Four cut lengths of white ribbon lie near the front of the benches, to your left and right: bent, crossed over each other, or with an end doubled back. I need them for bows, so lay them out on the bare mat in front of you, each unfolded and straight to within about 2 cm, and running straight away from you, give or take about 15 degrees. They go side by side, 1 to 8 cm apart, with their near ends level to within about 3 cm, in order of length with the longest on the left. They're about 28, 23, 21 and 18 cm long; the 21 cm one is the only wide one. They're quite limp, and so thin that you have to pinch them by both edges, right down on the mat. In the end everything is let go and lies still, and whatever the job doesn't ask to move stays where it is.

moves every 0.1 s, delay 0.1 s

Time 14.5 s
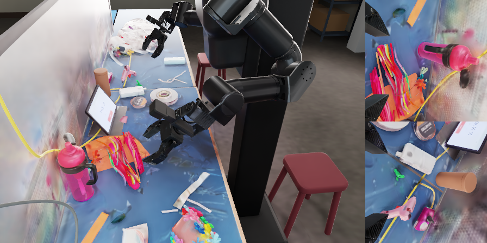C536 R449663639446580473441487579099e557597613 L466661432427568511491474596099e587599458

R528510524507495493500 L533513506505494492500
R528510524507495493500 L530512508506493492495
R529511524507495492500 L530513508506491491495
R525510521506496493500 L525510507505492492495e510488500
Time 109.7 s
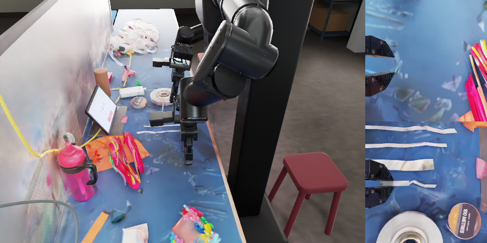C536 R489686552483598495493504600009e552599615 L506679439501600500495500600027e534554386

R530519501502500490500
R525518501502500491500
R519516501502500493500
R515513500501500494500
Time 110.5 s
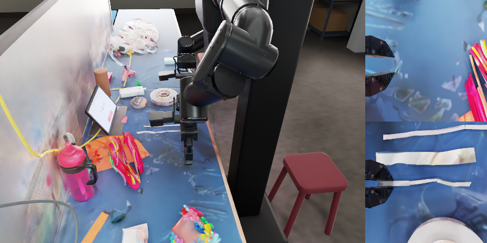C536 R505698553502600500493500600009e552601610 L506679439501600500495500600027e534554386

R506506500500500498500
R506505499
R506505500501500498500
R506506500
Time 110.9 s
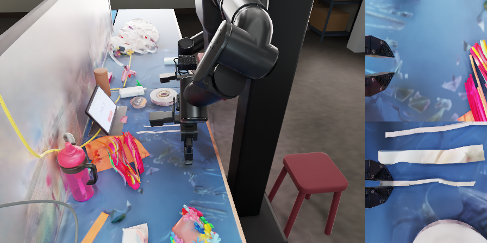C536 R507700554504600500493500600009e552602610 L506679439501600500495500600027e534554386

R504504499
R502501499
hold
hold
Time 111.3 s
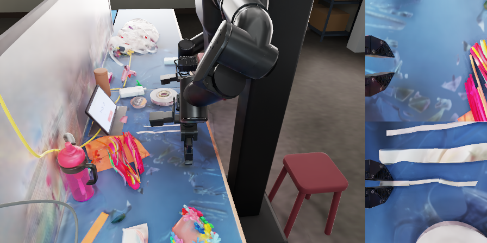C536 R508701554505600501493500600009e552602609 L506679439501600500495500600027e534554386

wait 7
R500500500500500499520
R500499500500500499520
R497496501500500500516
R497492501500500500506
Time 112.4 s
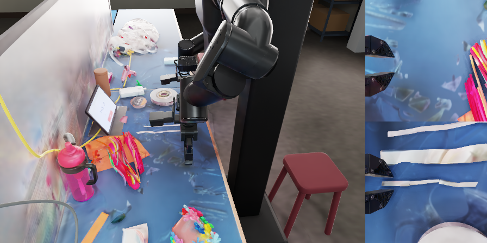C536 R509701553506600500493500600025e552602609 L506679439501600500495500600027e534554386

R495482499500500501500
R493475498
R489465493500500503500
R486459490499500505500
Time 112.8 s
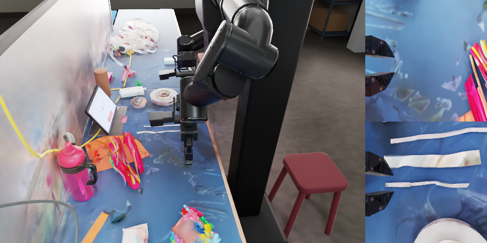C536 R506693552505600501493499600028e553602609 L506679439501600500495500600027e534554386

R486459485498500505500
R486463486499501505500
R487471487499501504500
R490477489499500503500
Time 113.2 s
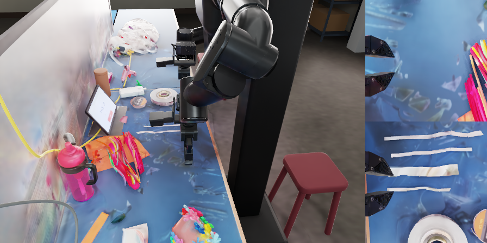C536 R501677548498600500494500600028e554602609 L506679439501600500495500600027e534554386

R494488494
R498496499
Re503501497
Re504501495
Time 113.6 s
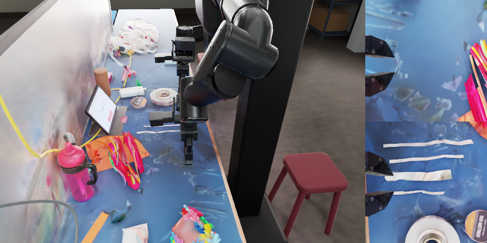C536 R499673545496600499494500600028e551602610 L506679439501600500495500600027e534554386

Re504501495
Re504501496
Re504501496
Re504501496
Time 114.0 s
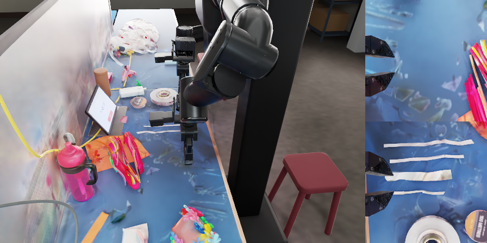C536 R499673545496600499494500600028e551602610 L506679439501600500495500600027e534554386

Re504501496
Re504501496
Re504501496
Re504501496
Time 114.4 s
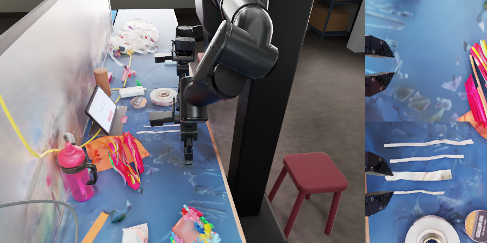C536 R499673546496600499494500600028e551602610 L506679439501600500495500600027e534554386

Re504501496
Re504501496
Re504501496
Re504501496
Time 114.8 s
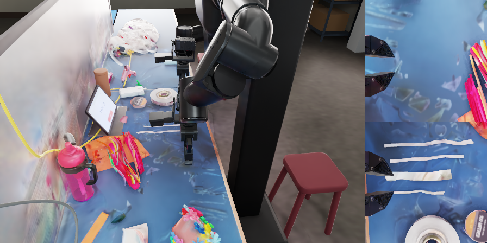C536 R499673545496600499494500600028e551602610 L506679439501600500495500600027e534554386

Re504501496
Re504501496
Re504501496
Re504501496
Re504501496
Re504501496
Re504501496
Re504501496
Re504501496
Re504501496
Re504501496
Re504501496
Re504501496
Re504501496
Re504501496
done
